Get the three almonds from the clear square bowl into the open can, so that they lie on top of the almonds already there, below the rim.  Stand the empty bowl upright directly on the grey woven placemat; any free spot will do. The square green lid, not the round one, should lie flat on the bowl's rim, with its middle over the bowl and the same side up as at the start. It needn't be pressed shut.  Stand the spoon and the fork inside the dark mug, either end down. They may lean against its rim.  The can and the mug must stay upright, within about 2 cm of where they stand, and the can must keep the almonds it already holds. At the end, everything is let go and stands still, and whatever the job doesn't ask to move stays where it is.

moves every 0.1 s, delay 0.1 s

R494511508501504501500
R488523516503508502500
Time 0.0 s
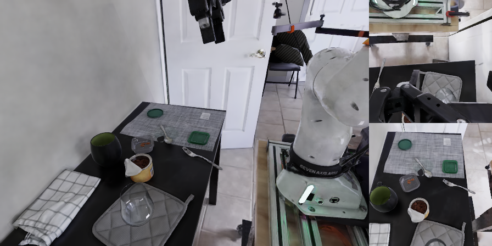C533 R514526355521594472464480409086e613471346

R482533523504511503500
R484531522504511503500
R484532524505511503460
R483533526506513503460
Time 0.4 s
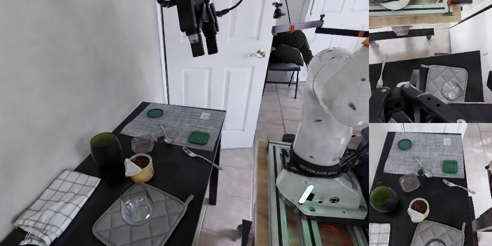C533 R509535359516595472457481412083e612470346

R481536529507514504460
R486530524506512503460
R486531525506512503467
R484532526506512503476
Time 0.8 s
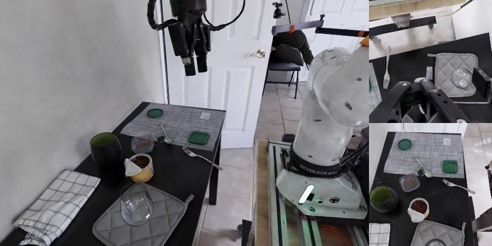C533 R504543365511596474449483416049e610470345

R481536529507513504486
R485530525506511503500
R485531525506511502500
R484532526507512502500
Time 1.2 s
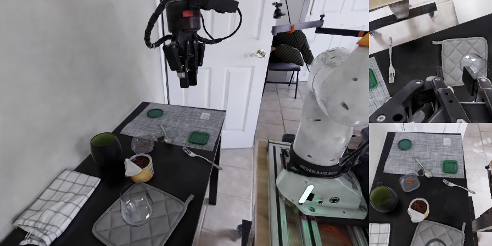C533 R499553372504597477439484422029e607469345

R481535529508514503500
R485530524507511502500
R485531525506511502500
R484532526507512503500
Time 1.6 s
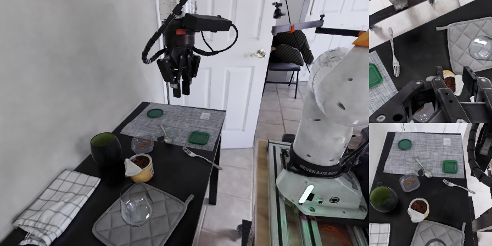C533 R494562378499598481432486428029e603467345

R481536529507514503500
R486530524506511502500
R485531525506511502500
R483532527507512502500
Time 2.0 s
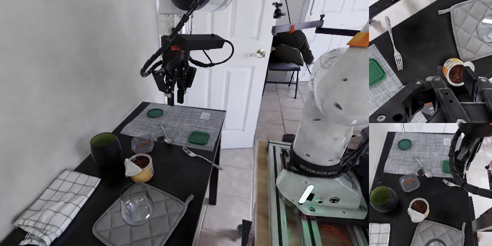C533 R489572385494599486424486436029e596466347

R481535529507513503500
R485530524506511502500
R485532524506511502500
R483533526506512502500
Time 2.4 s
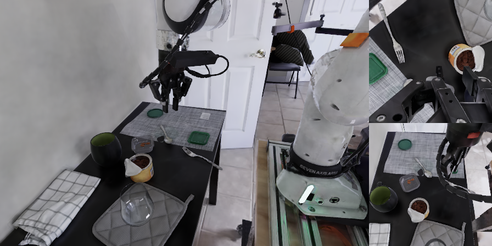C533 R485580391490599491419486443029e589464350

R481536529507513503500
R485530524505511502500
R484532524505511502500
R482533526506512502500
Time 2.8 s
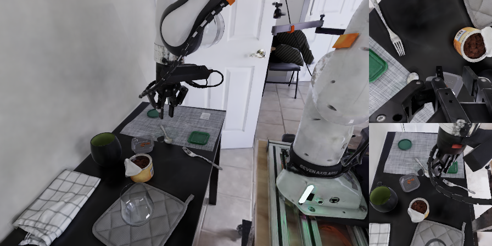C533 R480590398486599497413486453029e579464355

R479535528506513503500
R483530523505510502500
R481531524505510502500
R478532526505511503500
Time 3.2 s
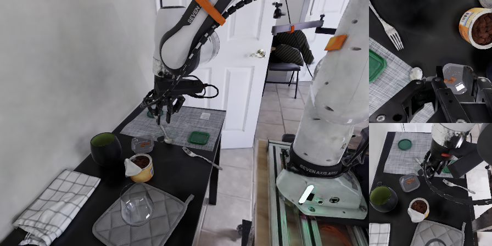C533 R476600404484599504408486462029e569465360

R476533528505513504500
R478529524504511503500
R480528522503510503500
R481524520503509502500
